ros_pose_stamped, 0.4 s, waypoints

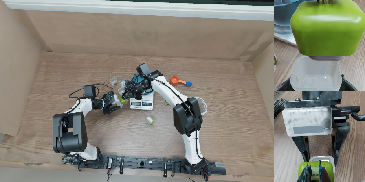R 329 125 172, -33 80 -51, 94 35 -7, 10. L 318 170 92, 29 -76 -59, -93 -36 1, 44. Camera -18 32 928, 46 3 -89, 5 -100 0
right_pose: {position: {x: 0.3289, y: 0.1251, z: 0.1717}, orientation: {x: -0.510, y: -0.703, z: -0.260, w: 0.423}}
right_gripper: {position: 0.0095}
left_pose: {position: {x: 0.3177, y: 0.1697, z: 0.0916}, orientation: {x: 0.735, y: -0.502, z: 0.374, w: 0.260}}
left_gripper: {position: 0.0444}

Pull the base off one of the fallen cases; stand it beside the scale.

right_pose: {position: {x: 0.3346, y: 0.1220, z: 0.2016}, orientation: {x: -0.491, y: -0.707, z: -0.294, w: 0.416}}
right_gripper: {position: 0.0000}
left_pose: {position: {x: 0.3152, y: 0.1719, z: 0.0830}, orientation: {x: 0.738, y: -0.500, z: 0.368, w: 0.264}}
left_gripper: {position: 0.0000}
